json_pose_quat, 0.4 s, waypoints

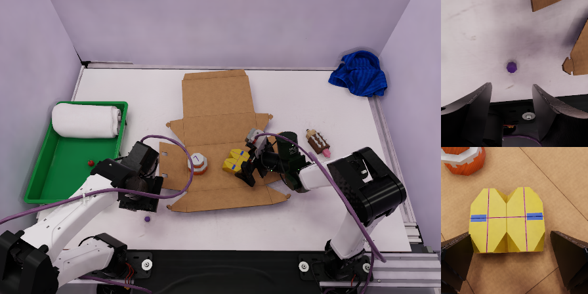R 318 -61 31, 43 80 -42, 87 -48 -2, 92. L 147 233 70, 25 -4 -97, -15 -99 0, 51. Camera -178 9 943, 52 1 -85, 1 -100 0
{"right": {"position": [0.318, -0.061, 0.031], "rotation": [0.279, -0.728, -0.424, -0.461], "gripper": 0.092}, "left": {"position": [0.147, 0.233, 0.070], "rotation": [0.010, 0.989, -0.073, 0.126], "gripper": 0.051}}

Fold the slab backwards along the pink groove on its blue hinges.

{"right": {"position": [0.316, -0.058, 0.029], "rotation": [0.284, -0.724, -0.430, -0.460], "gripper": 0.052}, "left": {"gripper": 0.050}}
